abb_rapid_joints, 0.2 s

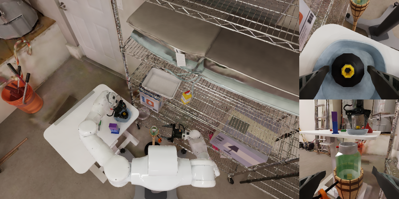R joints -84 -64 68 -62 21 -27 69, 358 -47 -62, 19 98 -12, 98 -19 0, 87. L joints 11 -44 12 -59 -23 -8 -70, 477 271 16, -9 -32 -94, -97 23 1, 74. Camera -100 42 1297, 49 1 -87, 1 -100 -1
T_ROB_R: MoveAbsJ [-83.8,-64.3,68.4,-62.3,20.9,-27.0,68.8], vmax, fine, tool0;
T_ROB_R: g_MoveTo 87.2;
T_ROB_L: MoveAbsJ [10.9,-44.1,12.0,-58.8,-23.3,-7.8,-69.6], vmax, fine, tool0;
T_ROB_L: g_MoveTo 74.1;

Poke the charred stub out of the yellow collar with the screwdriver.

T_ROB_R: g_MoveTo 87.6;
T_ROB_L: MoveAbsJ [6.9,-40.8,11.6,-61.7,-22.8,-7.9,-73.0], vmax, fine, tool0;
T_ROB_L: g_MoveTo 71.8;
